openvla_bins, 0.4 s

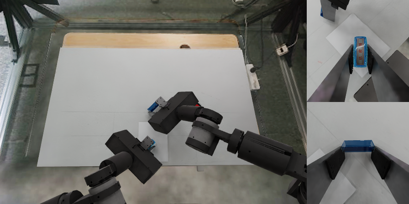R 13 28 825, -44 -3 90, 69 -65 32, 47. L -16 152 747, 33 -1 94, 72 65 -25, 19. Camera 784, 4 -40 -92

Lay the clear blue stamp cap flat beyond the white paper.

128 127 128 127 127 128 218 128 128 127 129 130 130 148
